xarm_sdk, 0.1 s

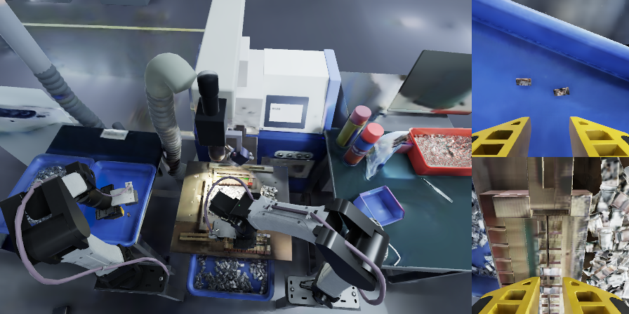R 132 -47 75, 0 -1 -100, 100 1 0, 15. L 217 393 46, 18 -15 -97, -92 -37 -11, 27. Camera -85 -30 872, 55 3 -84, 7 -100 1
right.set_servo_cartesian([132.1, -46.5, 74.5, -179.8, 0.5, 90.4])
right.set_gripper_position(139)
left.set_servo_cartesian([217.0, 393.3, 46.4, -173.5, -11.7, -69.6])
left.set_gripper_position(244)

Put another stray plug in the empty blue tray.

right.set_servo_cartesian([132.1, -46.4, 74.7, -179.8, 0.5, 90.4])
right.set_gripper_position(95)
left.set_servo_cartesian([216.7, 393.1, 46.6, -173.5, -11.7, -69.6])
left.set_gripper_position(239)
